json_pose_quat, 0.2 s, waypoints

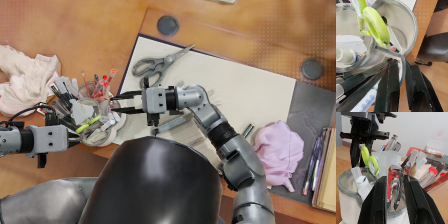R 173 161 127, -41 91 3, 90 40 17, 16. L 68 231 81, 26 -56 -79, -92 -38 -4, 7. Camera 103 15 705, 16 5 -99, 33 -94 0
{"right": {"position": [0.173, 0.161, 0.127], "rotation": [0.567, -0.324, -0.617, -0.439], "gripper": 0.016}, "left": {"position": [0.068, 0.231, 0.081], "rotation": [0.165, 0.783, -0.531, 0.280], "gripper": 0.007}}

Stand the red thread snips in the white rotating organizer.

{"right": {"position": [0.173, 0.161, 0.125], "rotation": [0.561, -0.326, -0.621, -0.439], "gripper": 0.000}, "left": {"gripper": 0.006}}
